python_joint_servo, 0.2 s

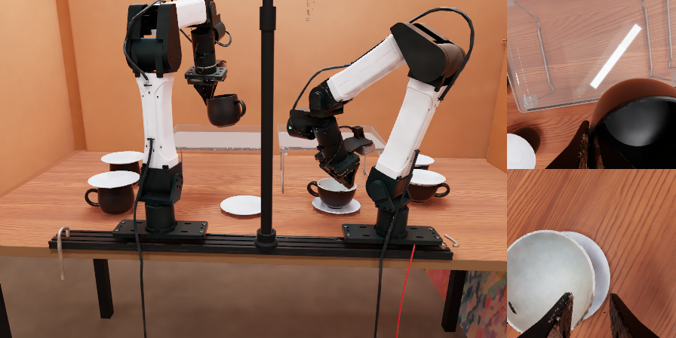R joints 47 74 40 -58 30 109, 182 -180 96, 35 -37 -86, -86 -50 -13, 27. L joints -13 91 99 -82 -3 -3, 318 185 276, 29 -2 -96, -16 -99 -3, 7. Camera -806 8 443, 95 5 -31, 5 -100 0
right.servo_j([0.829, 1.294, 0.695, -1.012, 0.529, 1.899])
right.gripper.move(0.027)
left.servo_j([-0.232, 1.581, 1.734, -1.435, -0.047, -0.055])
left.gripper.move(0.007)

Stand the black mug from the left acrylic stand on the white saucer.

right.gripper.move(0.026)
left.servo_j([-0.341, 1.443, 1.597, -1.425, -0.087, -0.299])
left.gripper.move(0.000)
